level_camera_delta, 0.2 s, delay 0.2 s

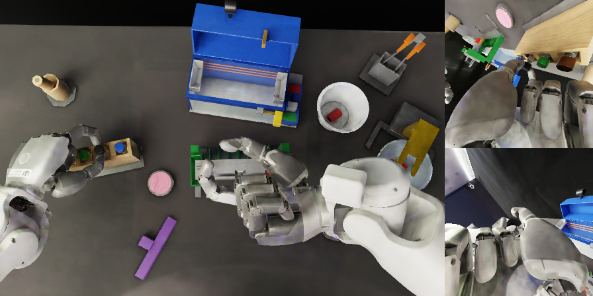R -10 539 79, -71 -40 57, 65 -8 75, 21, tips -51 -72 198, -48 -99 197, -29 -70 100, -9 -76 95, 9 -85 85. L -231 759 123, 54 81 25, -35 -6 94, 17, tips -43 84 192, -41 107 191, -23 78 97, -4 79 91, 17 85 83. Camera 866, -1 99 16, 100 1 0

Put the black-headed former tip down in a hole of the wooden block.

R500500500500500500502t500500500i500501500 L500506500500500500483i500500500m500500500r500500500
